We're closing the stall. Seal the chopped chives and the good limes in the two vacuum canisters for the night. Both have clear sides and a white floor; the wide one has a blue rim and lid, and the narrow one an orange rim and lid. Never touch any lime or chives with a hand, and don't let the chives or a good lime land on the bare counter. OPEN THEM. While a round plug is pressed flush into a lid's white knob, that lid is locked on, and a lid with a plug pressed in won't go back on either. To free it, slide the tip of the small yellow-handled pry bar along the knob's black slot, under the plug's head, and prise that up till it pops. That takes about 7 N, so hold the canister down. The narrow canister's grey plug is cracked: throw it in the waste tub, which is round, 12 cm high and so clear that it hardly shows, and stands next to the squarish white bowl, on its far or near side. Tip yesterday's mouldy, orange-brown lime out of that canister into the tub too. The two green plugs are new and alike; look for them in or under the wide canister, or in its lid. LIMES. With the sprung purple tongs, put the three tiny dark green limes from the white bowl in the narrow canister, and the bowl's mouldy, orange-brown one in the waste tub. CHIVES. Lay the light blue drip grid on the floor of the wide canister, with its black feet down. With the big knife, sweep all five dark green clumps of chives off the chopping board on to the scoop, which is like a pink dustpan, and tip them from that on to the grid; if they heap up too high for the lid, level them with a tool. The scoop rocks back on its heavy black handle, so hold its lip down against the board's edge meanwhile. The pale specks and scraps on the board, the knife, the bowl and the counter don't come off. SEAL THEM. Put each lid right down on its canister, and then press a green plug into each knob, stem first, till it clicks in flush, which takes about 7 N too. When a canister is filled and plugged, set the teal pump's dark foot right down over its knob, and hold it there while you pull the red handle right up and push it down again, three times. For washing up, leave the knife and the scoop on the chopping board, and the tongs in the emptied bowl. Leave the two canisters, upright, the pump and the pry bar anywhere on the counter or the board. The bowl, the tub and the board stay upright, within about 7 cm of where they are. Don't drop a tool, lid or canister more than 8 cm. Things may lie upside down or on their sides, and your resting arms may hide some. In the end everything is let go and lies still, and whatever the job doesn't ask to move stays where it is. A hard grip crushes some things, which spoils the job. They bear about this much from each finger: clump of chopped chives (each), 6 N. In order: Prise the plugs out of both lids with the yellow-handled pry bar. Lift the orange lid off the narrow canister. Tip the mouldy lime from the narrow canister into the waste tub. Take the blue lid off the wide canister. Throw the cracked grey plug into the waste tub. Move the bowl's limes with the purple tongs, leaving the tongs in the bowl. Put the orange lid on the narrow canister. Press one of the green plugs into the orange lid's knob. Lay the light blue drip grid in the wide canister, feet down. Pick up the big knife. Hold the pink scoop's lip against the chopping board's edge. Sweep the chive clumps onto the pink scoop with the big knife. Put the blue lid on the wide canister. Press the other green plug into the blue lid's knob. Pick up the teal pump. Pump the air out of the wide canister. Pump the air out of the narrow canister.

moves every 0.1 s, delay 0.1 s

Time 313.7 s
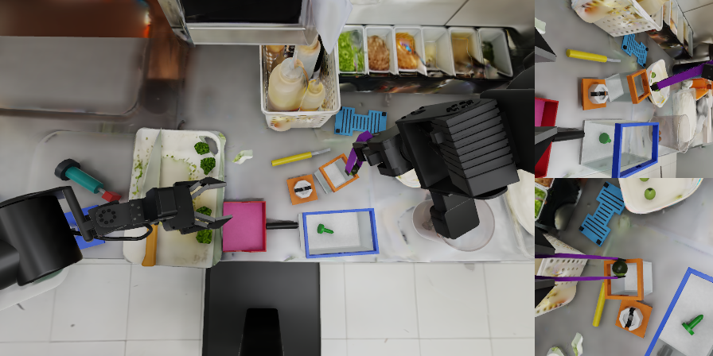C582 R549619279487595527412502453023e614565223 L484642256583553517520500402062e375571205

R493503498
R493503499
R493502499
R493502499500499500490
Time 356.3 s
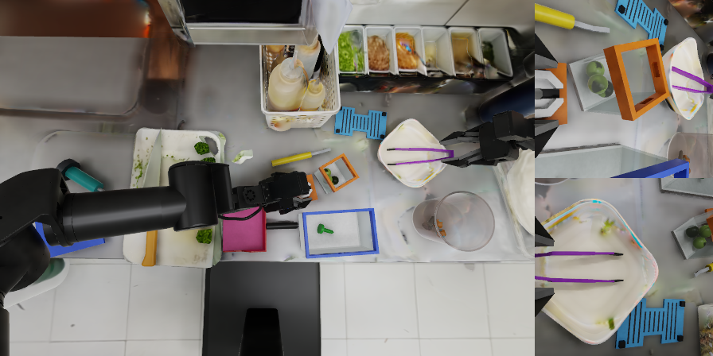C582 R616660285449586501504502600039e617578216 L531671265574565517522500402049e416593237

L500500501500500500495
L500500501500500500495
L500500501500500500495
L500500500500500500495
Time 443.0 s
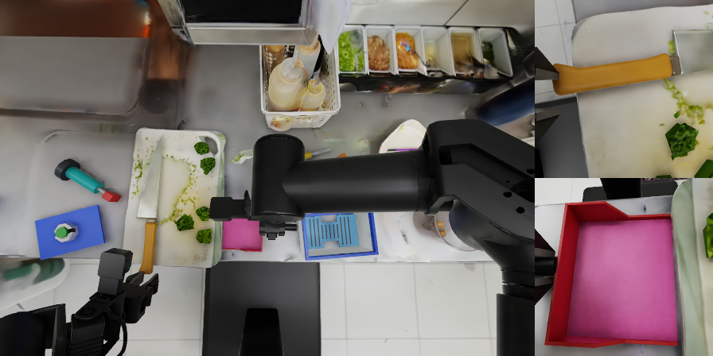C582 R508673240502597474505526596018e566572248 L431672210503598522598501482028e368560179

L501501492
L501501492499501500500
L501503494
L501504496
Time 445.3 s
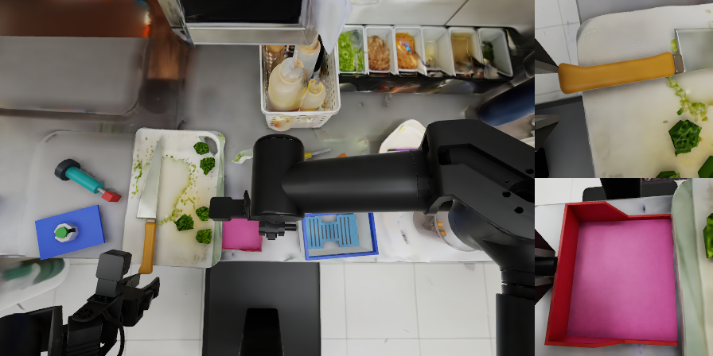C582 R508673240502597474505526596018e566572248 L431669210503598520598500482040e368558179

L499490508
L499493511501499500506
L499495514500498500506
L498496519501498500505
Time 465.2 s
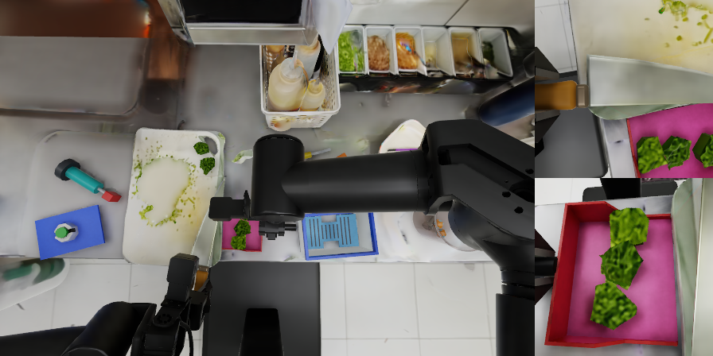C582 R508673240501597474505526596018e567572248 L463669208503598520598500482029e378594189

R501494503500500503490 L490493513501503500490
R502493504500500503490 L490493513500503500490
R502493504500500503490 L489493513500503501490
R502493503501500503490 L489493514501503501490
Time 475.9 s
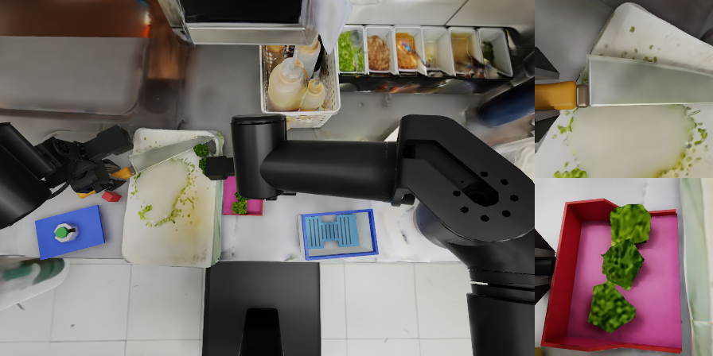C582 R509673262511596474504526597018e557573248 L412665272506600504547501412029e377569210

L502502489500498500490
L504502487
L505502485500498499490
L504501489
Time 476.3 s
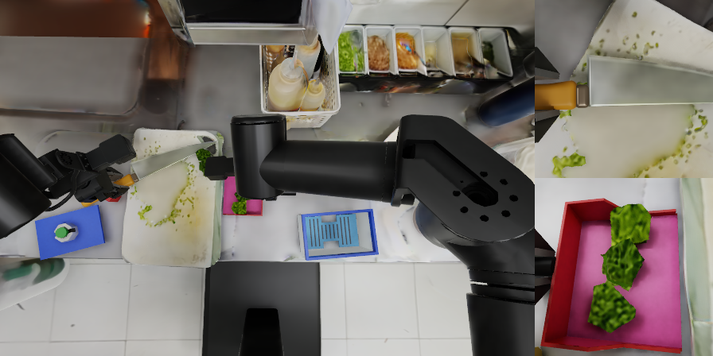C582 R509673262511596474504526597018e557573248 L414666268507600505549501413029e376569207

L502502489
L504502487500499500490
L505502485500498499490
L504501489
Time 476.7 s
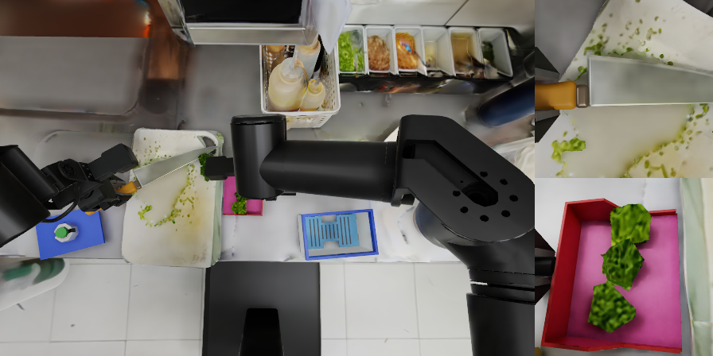C582 R509673262511596474504526597018e557573248 L416667263507600505551501414029e374569205

L503502489500498500490
L505502487
L506502485500498499490
L504502490
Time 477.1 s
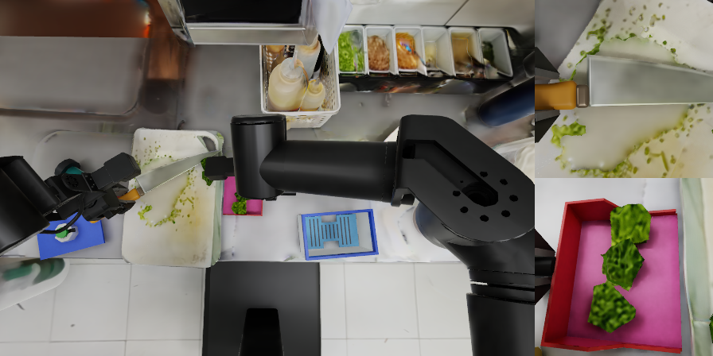C582 R509673262511596474504526597018e557573248 L418667259508600506553501415029e374570203

L504502490500497500490
Re502505499 L506502488500495499490
Re502505499 L507503486500496499490
L504502490
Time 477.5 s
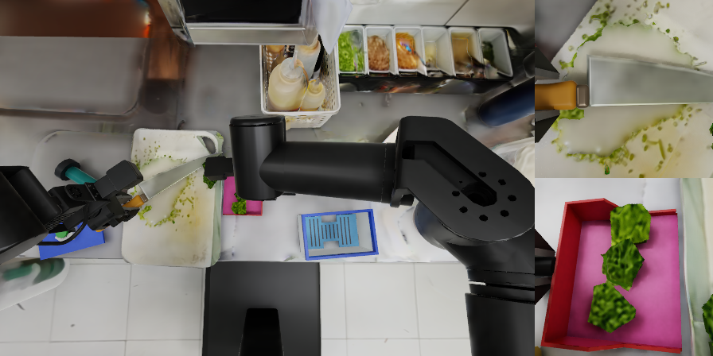C582 R509673262511596474504525597018e557574248 L420668255509599507558501418029e373570201

L506502490500497499490
L506502488501495499490
L507503486501495499490
L505502489500497500490
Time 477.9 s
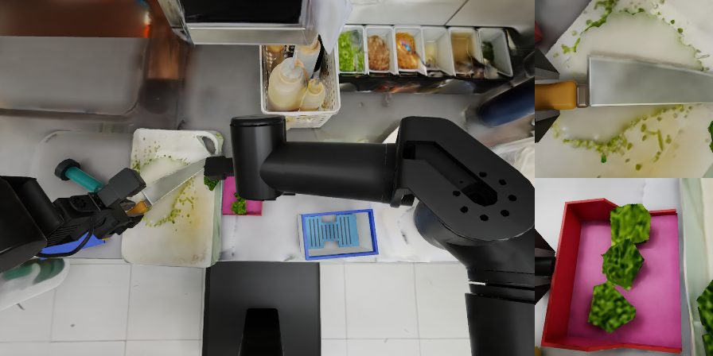C582 R509673262511596474504526597018e557574248 L422669250509599509563501422029e372570199

L505502490500497499490
L506502489500496499490
L505503487500496499490
L505502490500497499490
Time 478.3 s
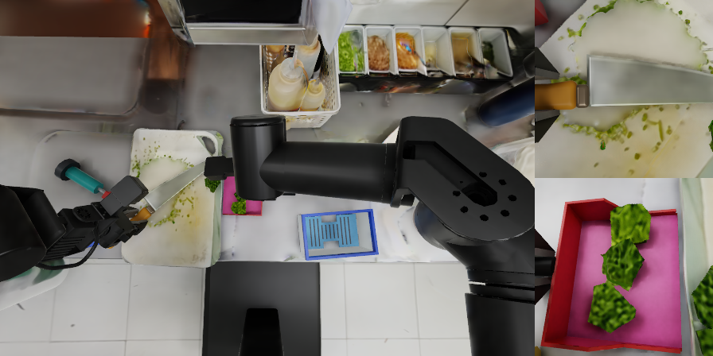C582 R509673262511596474504526597018e557574248 L424670247510599510567501426029e372570197

L505502489500497500490
L505503490500497500490
L505503490
L503502491500498499490
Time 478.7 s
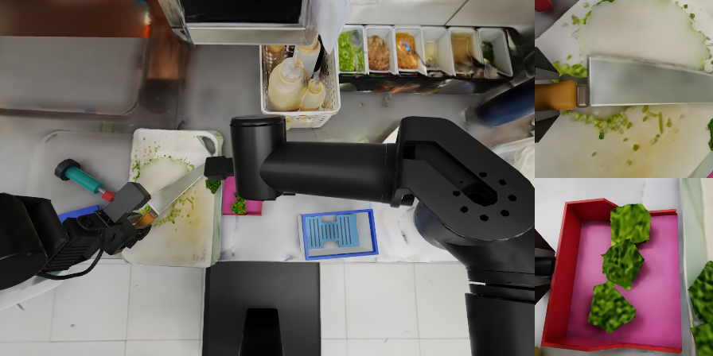C582 R509673262511596474504526597018e557574248 L426670243510599512570501429029e371570196

L504502491
L502502491499498500490
L503502493
L503501495500499500490
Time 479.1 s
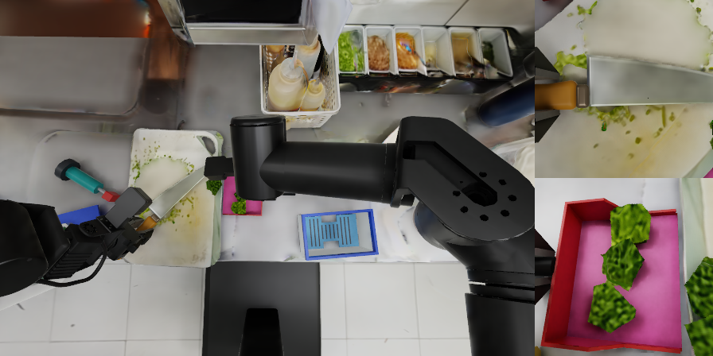C582 R509673262511596474504526597018e557574248 L427671241510599512572501431029e371570195

L503501494500498499490
L503502493
L502502493
L503501493500499500490
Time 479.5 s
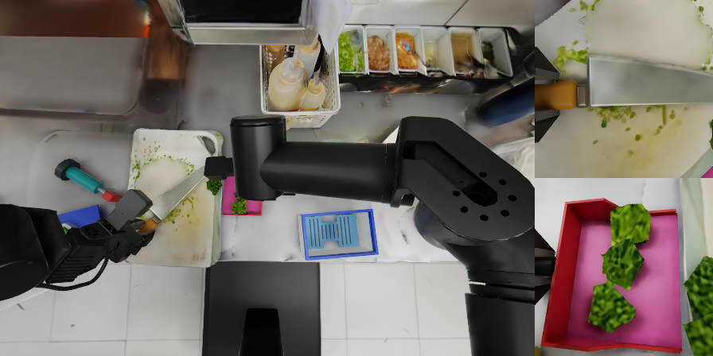C582 R509673262511596474504526597018e557574248 L428671240510599513574501432029e371570194

L503501493500498500490
L503502492
L503502493499499499490
L503501493499498499490
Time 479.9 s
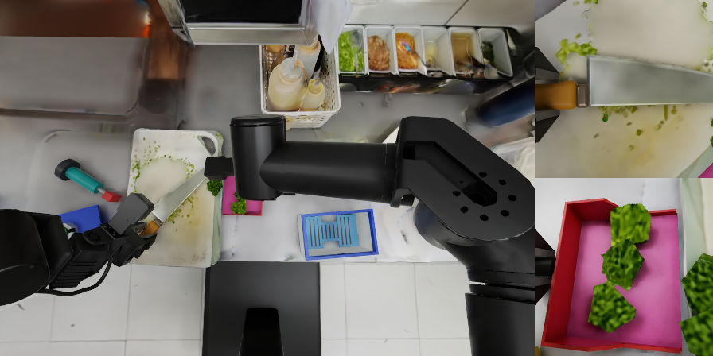C582 R509673262511596474504526597018e557574248 L429672238510599513575501434029e371570194

L502501494
L502502494
L501501496
L500501497
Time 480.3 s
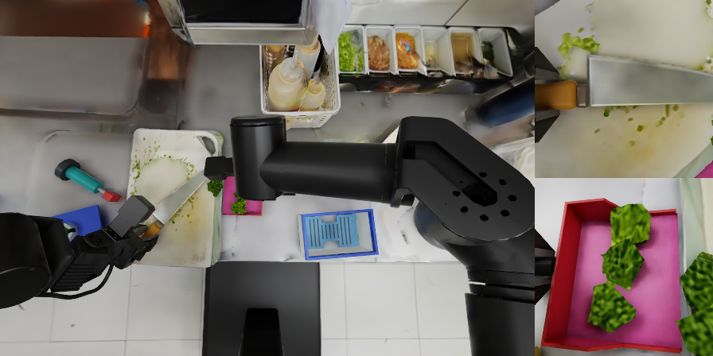C582 R509673262511596474504526597018e557574248 L430672237510599513576501435029e371570193

L500500498
L500500498
L500500498
L500500498
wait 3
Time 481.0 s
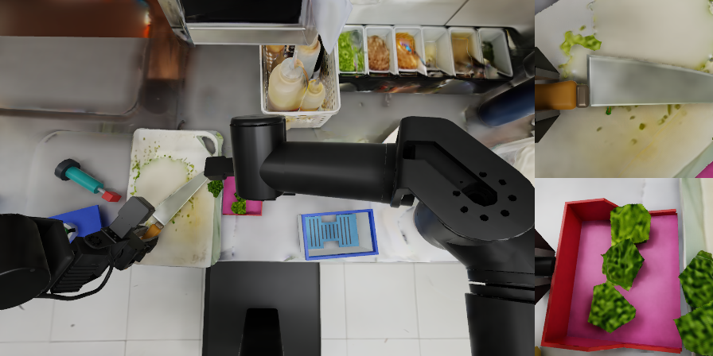C582 R509673262511596474504526597018e557574248 L430672236510599513576500435029e371570193

hold
L505501497501498500490
L510501494501497500490
L511502491
L512502492500498499490
L513502492500497499490
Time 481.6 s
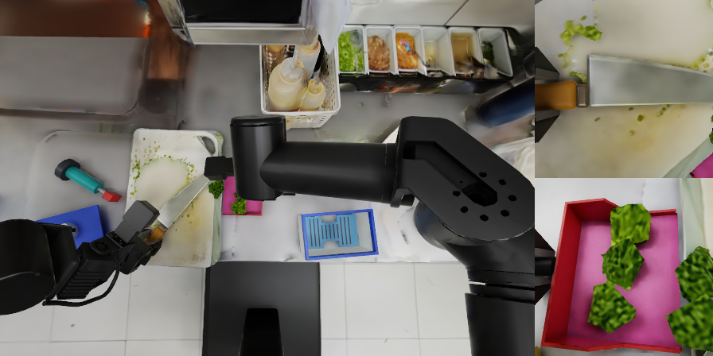C582 R509673262511596474504526597018e557574248 L433672234510598514578501438029e371571193

L514502491500497499490
L514502491500496499490
L513502490500495499490
L513502490500495499490
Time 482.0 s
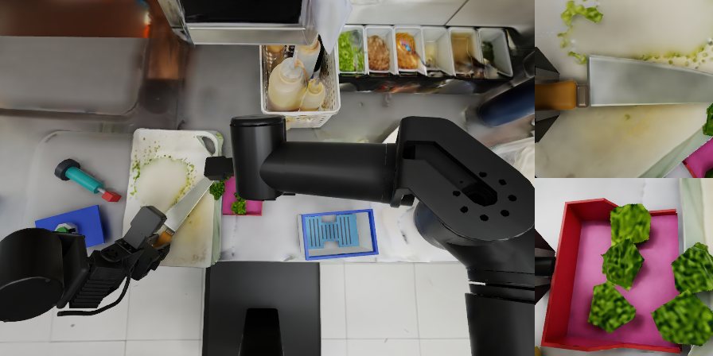C582 R509673262511596474504526597018e557574248 L438673231510598516582501443029e371572194

L511502492500497500490
L511502492500497500490
L513501492500495499490
L514502490500495499490
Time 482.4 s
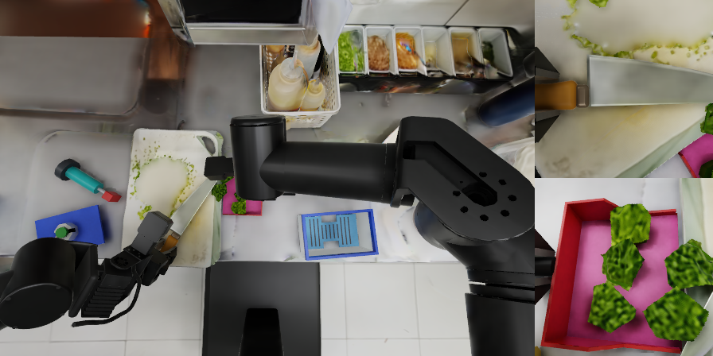C582 R509673262511596474504526597018e557574248 L442673228509598517586501448029e372574194

L513502490500495499490
L514502489499495499490
L514502490499495500490
L514501490500495499490
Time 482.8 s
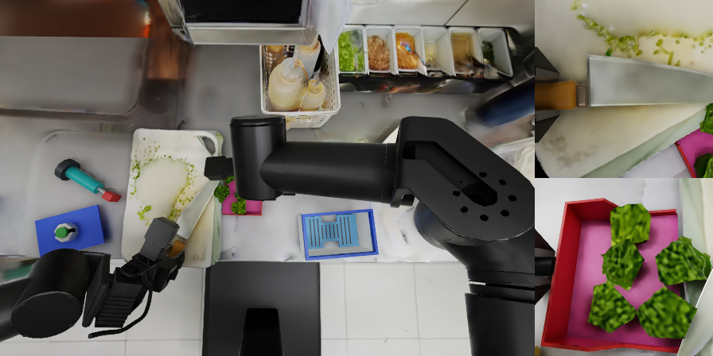C582 R509673262511596474504526597018e557574248 L447674225508598518589501455029e373577195

L514501490500495499490
L513502491500495500490
L515502491499496499490
L515502491499496499490
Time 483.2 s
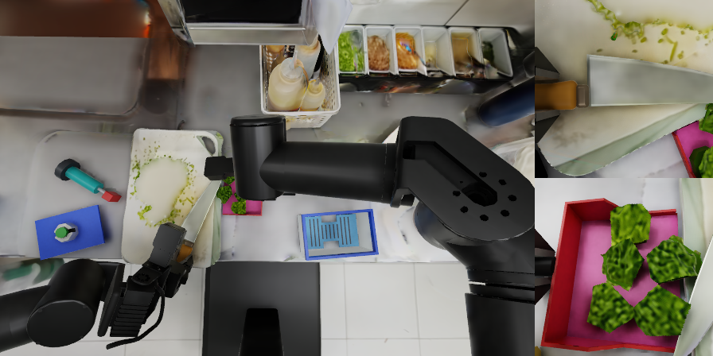C582 R509673262511596474504526597018e557574248 L452674222507598520593501462029e374581197

L514501492500495500490
L509501494
L509501494499498499490
L509501495500497499490
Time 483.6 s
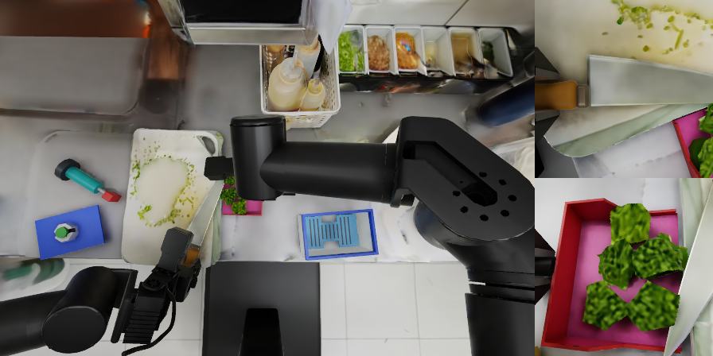C582 R509673262511596474504526597018e557574248 L456674220506598520595501468029e376585198

L511501494500497499490
L510501494499497500490
L509501495
L508501495499498500490
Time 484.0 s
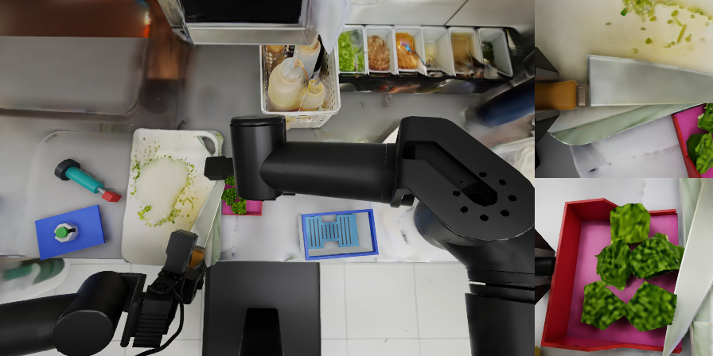C582 R509673262511596474504526597018e557574248 L459674219505598520596501472029e378587199

L506501496
L507501496500498499490
L506502496
L505502496499498500490
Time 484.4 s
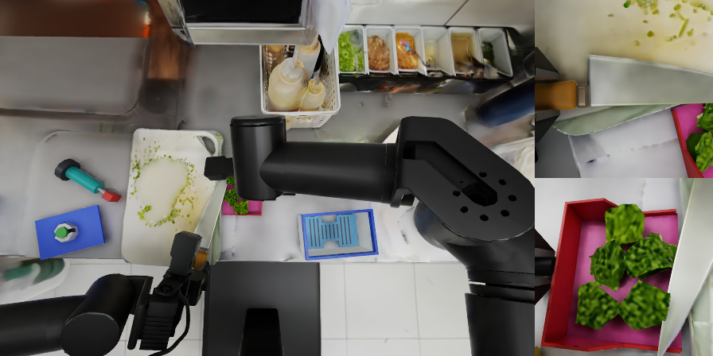C582 R509673262511596474504526597018e557574248 L462674218505598521597501475029e379590200

L505502496
L505502496499499500490
L505502496500498500490
L505502496
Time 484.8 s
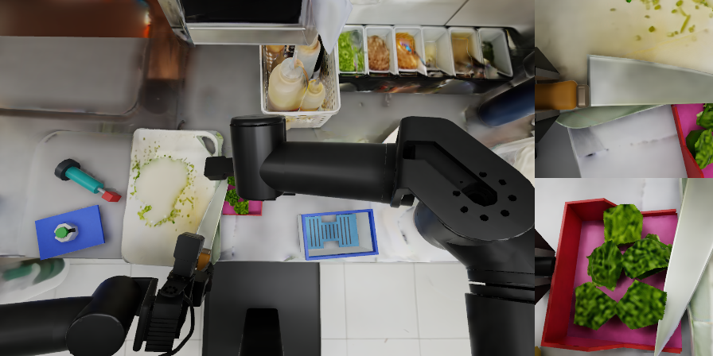C582 R509673262511596474504526597018e557574248 L463674217504598521597501477029e380592200

L505502495499499500490
L505502495
L505502495499498500490
L505502496
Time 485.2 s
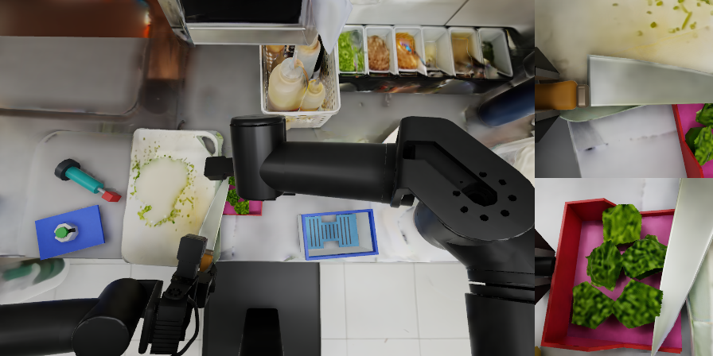C582 R509673262511596474504526597018e557574248 L465674216504598521598501479029e381594201

L505502496499498500490
L503502497
L501502497
L500502498
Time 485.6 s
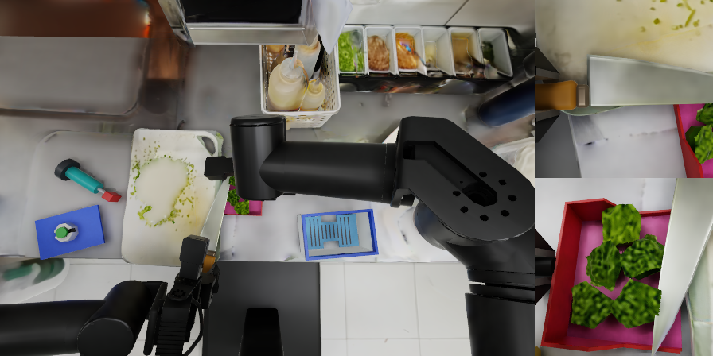C582 R509673262511596474504526597018e557574248 L466674216503598521598501481029e382595201

L500502498
L500502498
L500502498
L500502498
L500502498
L500502498
L500502498
L500502498
L499502498
L499502498
L496499498
L493495498
L489493500
L488491503
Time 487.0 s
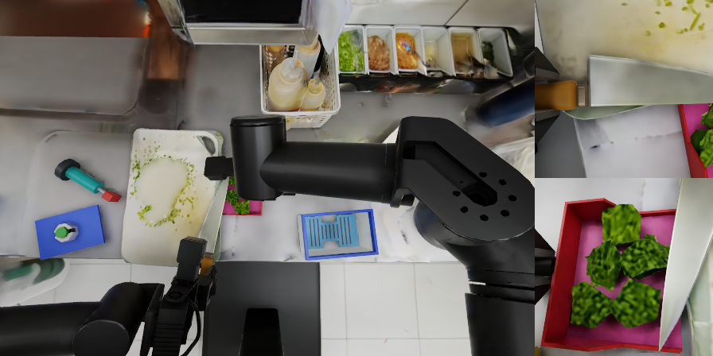C582 R509673262511596474504526597018e557574248 L465674215503598520598501481029e381593200

L487491505
L487490505
L487490505
L487491505
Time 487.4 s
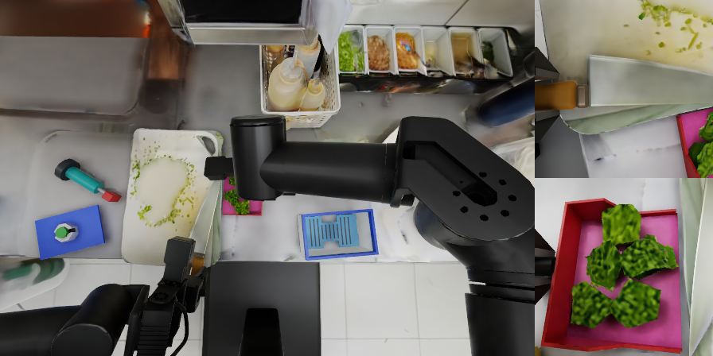C582 R509673262511596474504526597018e557574248 L460671215503598519598501481029e377588197

L490493505
R501499500 L490495508
R501498500500500501490 L489497510501498500490
R501497500 L487498512
